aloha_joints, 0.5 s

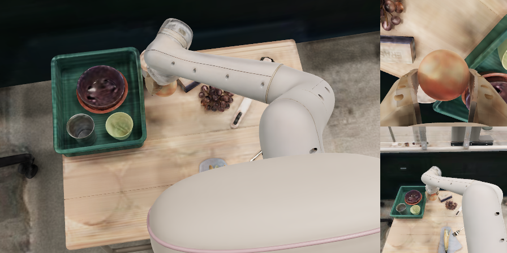R joints 8 52 45 63 -41 69 -156, 707 50 138, 16 9 -98, -47 88 0, 79. Camera 54 110 1362, 38 -8 -92, -20 -98 0
[0.134, 0.904, 0.781, 1.101, -0.714, 1.204, -2.723, 0.53]

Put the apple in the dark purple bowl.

[0.284, 0.965, 0.741, 0.953, -0.712, 1.264, -2.690, 0.26]
